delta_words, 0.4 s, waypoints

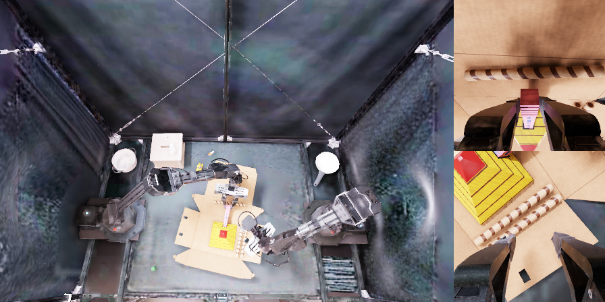R 125 1164 146, -31 90 30, 73 2 69, 39. L 29 1213 287, -9 86 -49, 99 1 -16, 20. Camera 1250, 2 90 43, 100 -2 0

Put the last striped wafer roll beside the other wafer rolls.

R right 43 down 3 away 18 tipnear 9 ccw 19 tipright 1 open 1 L left 4 down 7 away 14 ccw 1 close 20
